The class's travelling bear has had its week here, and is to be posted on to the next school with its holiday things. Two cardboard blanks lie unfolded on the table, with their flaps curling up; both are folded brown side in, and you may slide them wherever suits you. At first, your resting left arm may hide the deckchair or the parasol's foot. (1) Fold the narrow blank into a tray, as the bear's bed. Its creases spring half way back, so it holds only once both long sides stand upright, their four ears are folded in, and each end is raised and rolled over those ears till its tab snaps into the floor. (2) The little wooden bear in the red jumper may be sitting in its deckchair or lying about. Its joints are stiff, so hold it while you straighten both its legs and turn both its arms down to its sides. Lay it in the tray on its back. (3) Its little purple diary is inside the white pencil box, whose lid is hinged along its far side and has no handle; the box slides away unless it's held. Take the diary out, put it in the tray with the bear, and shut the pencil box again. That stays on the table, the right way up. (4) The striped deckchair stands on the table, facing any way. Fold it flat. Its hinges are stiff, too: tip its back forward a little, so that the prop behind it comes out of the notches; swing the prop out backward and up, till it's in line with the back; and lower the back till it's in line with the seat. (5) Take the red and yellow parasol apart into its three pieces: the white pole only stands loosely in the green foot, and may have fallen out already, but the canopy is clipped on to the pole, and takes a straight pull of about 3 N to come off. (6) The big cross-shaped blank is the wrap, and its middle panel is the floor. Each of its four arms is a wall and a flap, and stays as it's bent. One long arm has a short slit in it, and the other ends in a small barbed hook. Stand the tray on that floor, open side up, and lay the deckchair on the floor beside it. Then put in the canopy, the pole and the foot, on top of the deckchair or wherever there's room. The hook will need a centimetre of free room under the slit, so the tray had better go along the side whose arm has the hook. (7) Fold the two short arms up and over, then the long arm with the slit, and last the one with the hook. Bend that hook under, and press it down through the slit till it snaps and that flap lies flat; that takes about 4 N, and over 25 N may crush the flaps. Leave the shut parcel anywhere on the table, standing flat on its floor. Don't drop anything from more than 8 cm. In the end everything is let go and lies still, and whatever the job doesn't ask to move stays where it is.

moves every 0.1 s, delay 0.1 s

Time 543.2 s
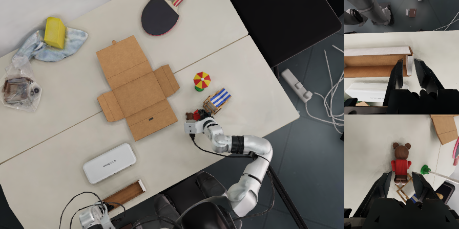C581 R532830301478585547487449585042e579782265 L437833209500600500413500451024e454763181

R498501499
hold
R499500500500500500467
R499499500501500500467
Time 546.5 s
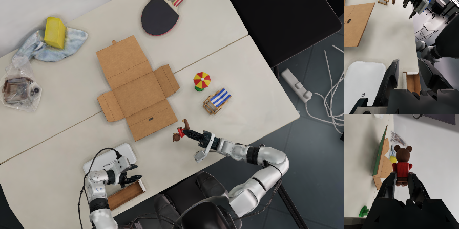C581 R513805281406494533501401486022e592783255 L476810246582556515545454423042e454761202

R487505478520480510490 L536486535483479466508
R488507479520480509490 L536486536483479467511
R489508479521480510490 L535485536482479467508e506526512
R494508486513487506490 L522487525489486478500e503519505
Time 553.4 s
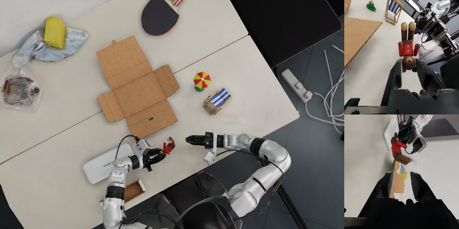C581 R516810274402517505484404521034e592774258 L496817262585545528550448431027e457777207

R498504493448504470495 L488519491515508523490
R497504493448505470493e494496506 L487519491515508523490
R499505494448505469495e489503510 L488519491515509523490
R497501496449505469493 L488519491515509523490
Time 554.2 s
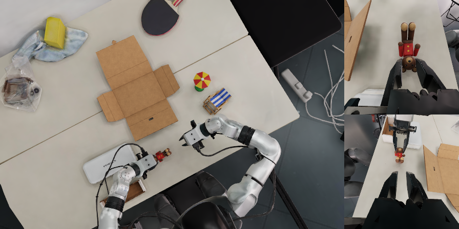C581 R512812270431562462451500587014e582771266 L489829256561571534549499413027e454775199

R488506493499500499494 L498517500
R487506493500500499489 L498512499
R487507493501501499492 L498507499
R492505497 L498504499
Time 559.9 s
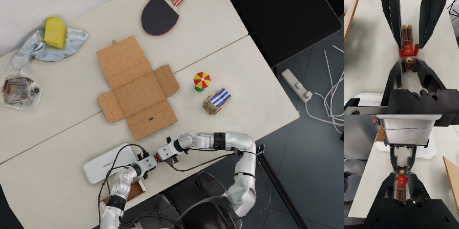C581 R490824257432562461451502587023e564784269 L488833256560572534549501413027e455777200

R502518500
R501516499
R503519499
R507519498500500497500
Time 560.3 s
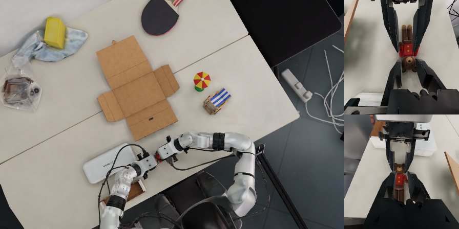C581 R489827258430561463452499588023e564786268 L488833256560572534549501413027e455777200

R509517496499499497500
R509512496499497498500
R512514498499497498500
R515516499499498497500
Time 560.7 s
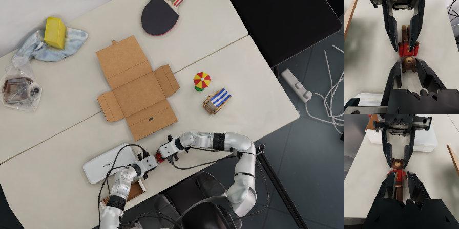C581 R490830259429560463453498588023e565788267 L489833256561572534548500412027e455777200

R516518500499499495500
R515518500499499494500
R514518499499500493500
R513518499499500493500
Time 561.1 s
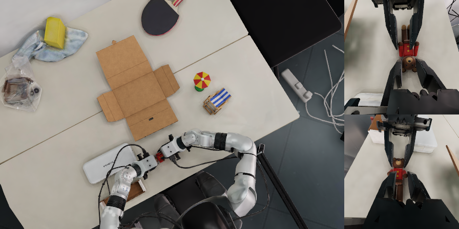C581 R491830260428557462451497587023e566788267 L489833256561572534548500412027e455777200

R513518499499500492500
R518504502499500492500
R523489504499501492500
R524476505499501494500
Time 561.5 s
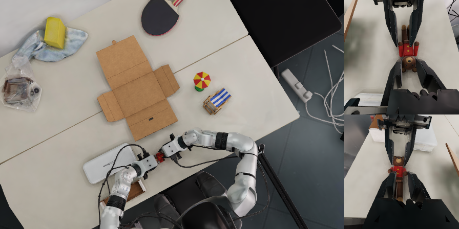C581 R496830262431563463452500588023e568786267 L489833256561572534548500412027e455777200

R515463503
R501467500499498504500
R498482498499498503500e502499499
R496493497499499503500e499505499
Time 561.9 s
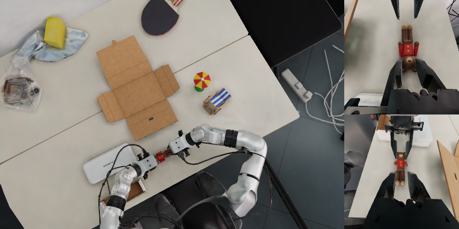C581 R501822263433564462453502588023e574780268 L489833256561572534548501413027e455777200

R495494499
R495494499
R495495499
R496496499
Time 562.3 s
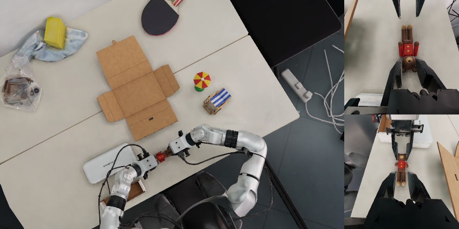C581 R501822263433563462452503588023e574781268 L489833256561572534548501413027e455777200

R498497500
R499498500
hold
hold
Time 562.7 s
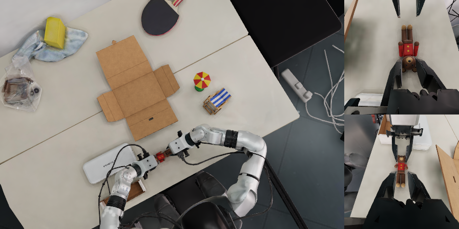C581 R500821262432562461452502588023e573781268 L489833256561572534548501413027e455777200

hold
R491504495
R482509489
R478513487
R482515490
R487512494
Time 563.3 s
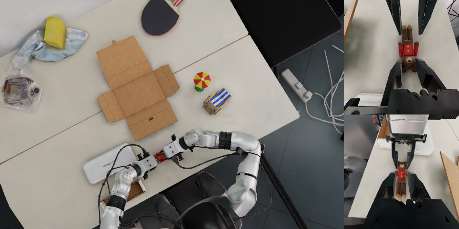C581 R493823258431561460451501587023e569784268 L489833256561572534548501413027e455777200

R494513497
R499515499
R501513500
R502512500
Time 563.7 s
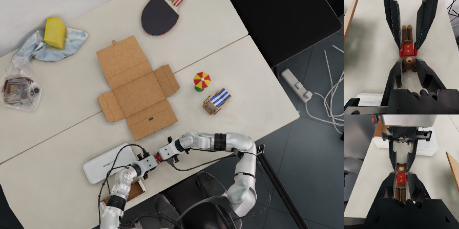C581 R491827257432562462452501588023e565787268 L489833256561572534549501413027e455777200

R503511500
R504511500
R506512501
R506512501
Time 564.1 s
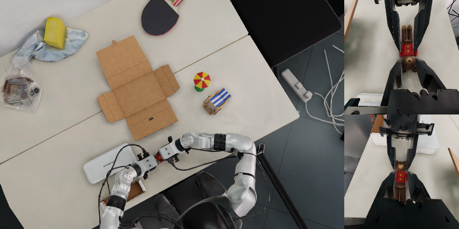C581 R491828258431561462452500588023e566788267 L489833256561572534549501413027e455777200

R507513501
R506510499
R504507498
R504507498499500497500
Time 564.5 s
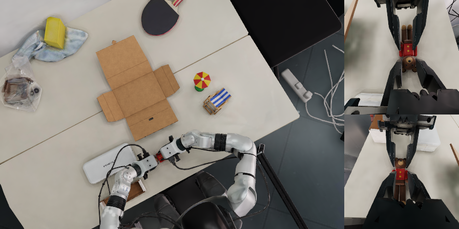C581 R491830259430561462452499588023e566788267 L489833256561572534549501413027e455777200

R504507498499499497500
R504507498499500497500
R504506498
R504506498
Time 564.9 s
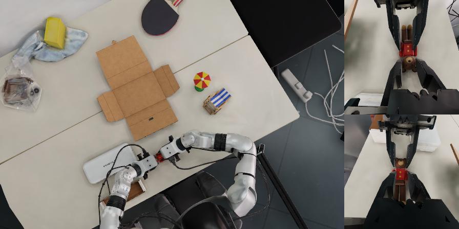C581 R491830258430561462452500587023e566788267 L489833256561572534549501413027e455777200

R504506498
R504505499
R502503500
hold
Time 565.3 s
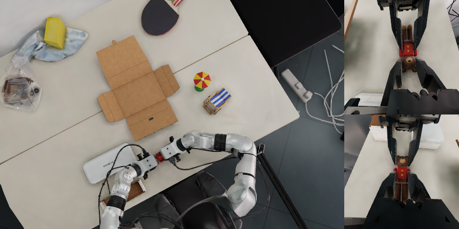C581 R492831258432562461452501587023e566789267 L489833256561572534549500413027e455777200

hold
R502503502
R504506502
R504506502
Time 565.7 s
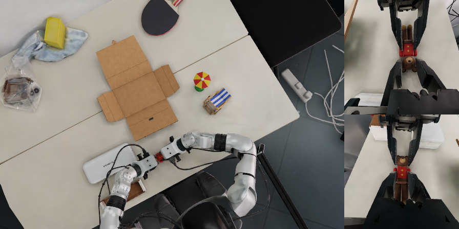C581 R492832258432562461452501587023e566789266 L489833256561572534549500413027e455777200

R504507503
R506509504
R506509503
R507509504
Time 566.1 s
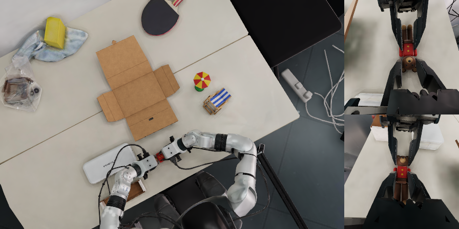C581 R492832258430560460450500587023e566789266 L489833256561572534549500413027e455777200

R507510504501501496500
R507510504501501496500
R507510504501501496500
R507510504501501496500
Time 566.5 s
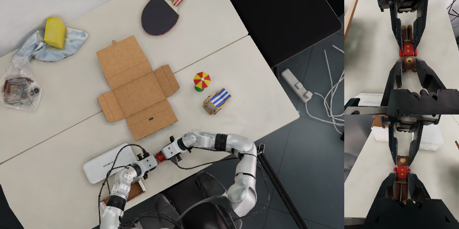C581 R493832258430559460450499586023e567790266 L489833256561572534549500413027e455777200

R507510504501502496500
R507510504501502496500
R507510504501502495500
R507510503500502495500
R507510503500502495500
R507510503500502495500
R507510503500502495500
R507510503500502495500
R507510503500502495500
R507510503500502495500
R507510503500502495500
R507510503500502495500
R508498504500502495500
R509486504501502495500
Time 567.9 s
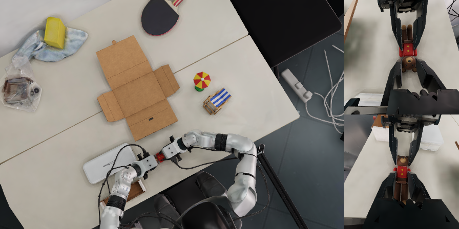C581 R493832258430559460450500586023e568788266 L489833256561572534549500413027e455777200

R513480507500502496500
R510474506
R507468505499499504500
R506467506500499504500
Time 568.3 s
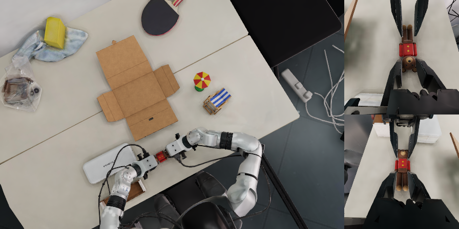C581 R499827261434565462452503588023e571784267 L489833256561572534548500413027e455777200

R502476504500499504500
R497484501500499504500
R495490500501499504500
R496491500501499503500
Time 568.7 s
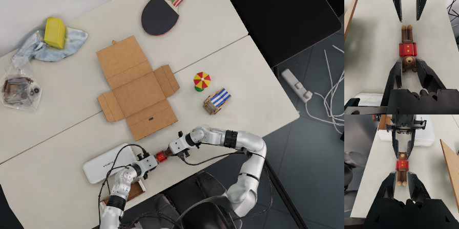C581 R501823262434564461452504588023e573782268 L489833256561572534548500413027e455777200

R496491501501499503500
R496491502501500503500
R496493501
R497495500
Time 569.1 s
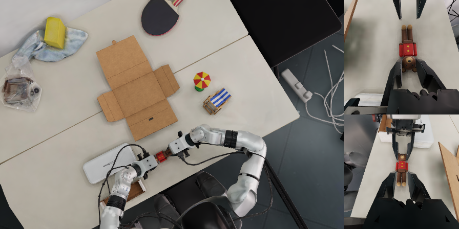C581 R501822262433563461452503588023e573781268 L489833256561572534548500413027e455777200

R498498500
R499499500
hold
hold
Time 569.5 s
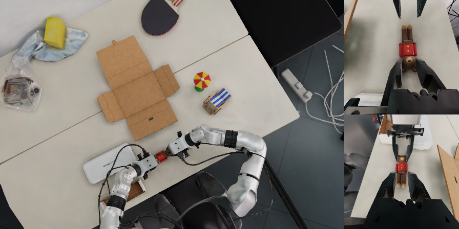C581 R500821262432563461451502587023e573781268 L489833256561572534548500413027e454776200

hold
L498490500
L497480499
L488469489500501500490
L483463480499502500490
L474469470498502501490
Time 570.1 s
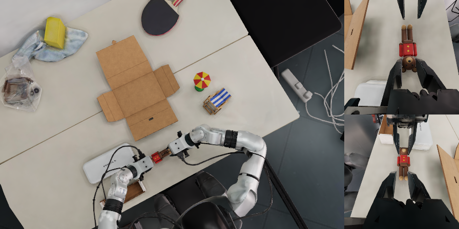C581 R500821262432563461451502587023e573781268 L481825252556575535552502414027e453771194

L474477465498503501490
R488502498500510500500 L472484463499504501490
R475504496500520500500 L471488462499505502490
R468505491499526500489 L469492461499504503490
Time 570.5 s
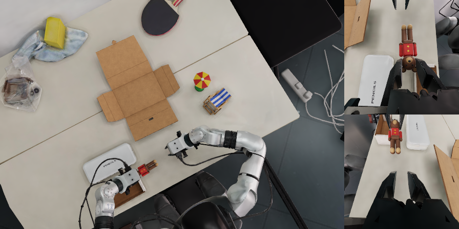C581 R495821262428562470461500592023e571783267 L469819239554578532551500414027e454763184

R469507491499528499489 L466495460499503504490
R470507493499529498489 L466498458499504503490
R471507494500529498494 L465499458499504503490
R471508495500529498490 L464500458498503504490
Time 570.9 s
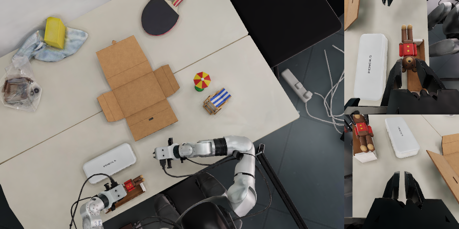C581 R483823259421562496496501600007e562791265 L456818224550582529550500413027e455760177

R472508496500529498493 L464500457498502504490
R484507499500520497500 L477499472
R496505502501509497500e490510489 L490499487
R502504502501502498500e499505495 L500499497
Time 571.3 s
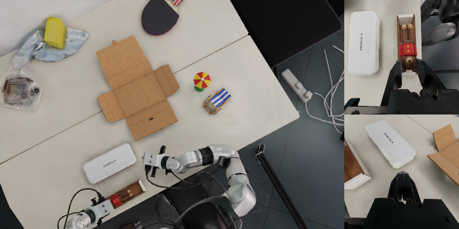C581 R475824257424563515521501598000e552798260 L447819214547584527549501413027e456761176

R501502498 L502500498
R500500498 L502500498
R500501497 L502500498
R500501497
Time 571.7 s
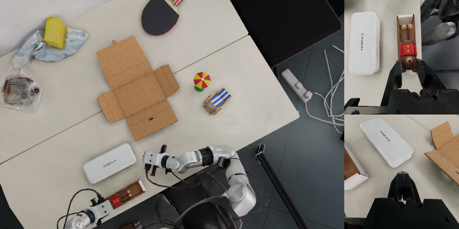C581 R476825258425564517522501597000e552799259 L447818214547584527548501412027e456761176

R500501497
R500501498
hold
hold
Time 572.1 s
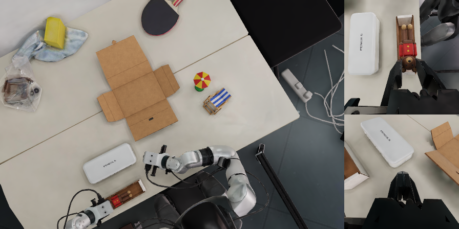C581 R476825258425564517522500598000e552799259 L447818214548584527548501412027e456761176

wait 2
L499506500
L499511501500499500490
L498515501
L497514501500498501490
L497510500
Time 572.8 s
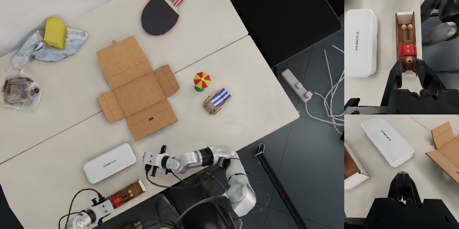C581 R476825258425564516521500598000e552799259 L447822214549583527549500413027e455763177

L498508499
L499508499
L499509498
L498509498
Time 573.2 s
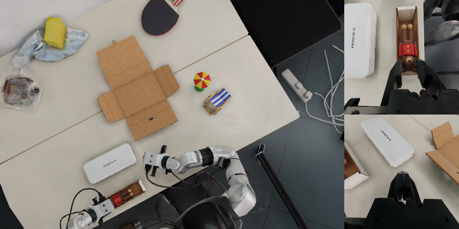C581 R476825258425564516521500598000e552799259 L447825214548583527550500413027e455765178

L498509498
L499508499
L499505499
L499503499
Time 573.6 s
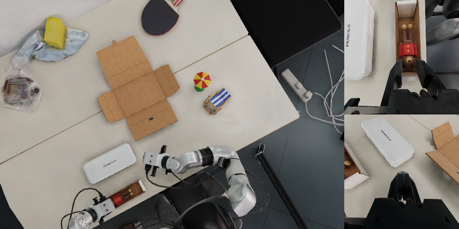C581 R476825258425564516521500598000e552799259 L447828214548583528550500413027e454767179

L499502498
L500502498
L500501498
hold
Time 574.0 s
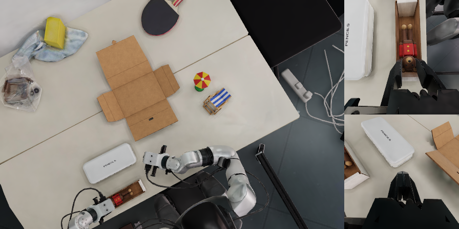C581 R476825258425564516521500598000e552799259 L446828214548583527550500413027e454767179

L500500499500500500514
L499500499500500500513
L499500500500500500509
L499500499499500500505
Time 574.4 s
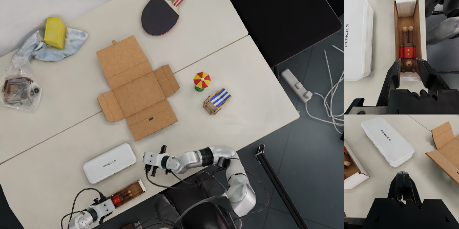C581 R476825258425564516521500598000e552799259 L447828214548583527549501413034e454767179

hold
hold
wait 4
L500492501
L500483501
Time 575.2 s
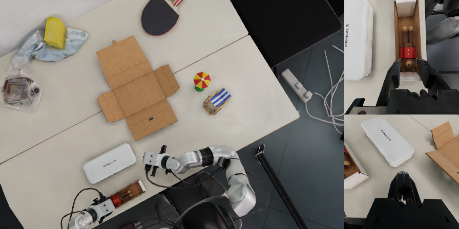C581 R476825258425564516521500598000e552799259 L446828214548584527549500413035e454766179

L501476501
L502474502
L499470507497484497509
L496467511492469495509
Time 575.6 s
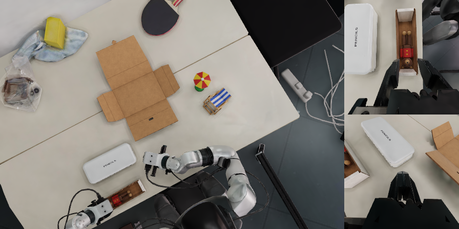C581 R476825258425564516521500598000e552799259 L445821214546584527552499415040e455762177

L490474519489459493514
L486485525488457491510
L481496528487455491514
L478501529487455492510
